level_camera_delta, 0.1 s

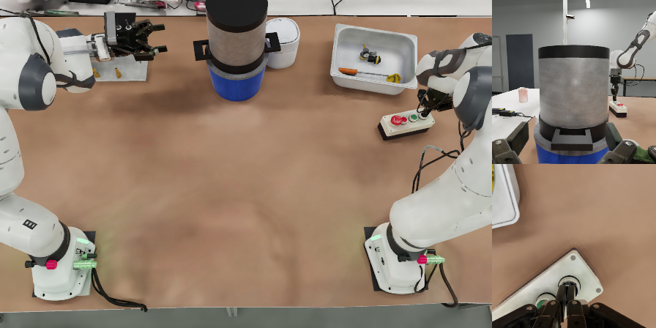R 657 1149 751, 0 100 1, 93 0 -37, 7. L -242 975 907, 99 -3 16, 16 0 -99, 88. Camera 1250, 2 91 42, 100 -2 0

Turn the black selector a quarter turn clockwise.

R498502500499527500501 L500500500
